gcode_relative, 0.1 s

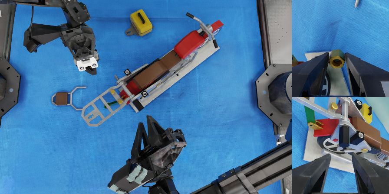R -104 -11 156, 86 31 -40, 50 -59 63, 27. L 53 138 98, -47 -12 -88, 83 30 -48, 19. Camera -141 5 675, 19 -3 -98, 1 -100 4

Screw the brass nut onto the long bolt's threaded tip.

T1 G91 G1 X0.0 Y0.0 Z0.0 A0.0 B0.0 C0.0 S27.8
T2 G91 G1 X1.0 Y-3.8 Z5.0 A0.9 B5.4 C4.6 S0.0
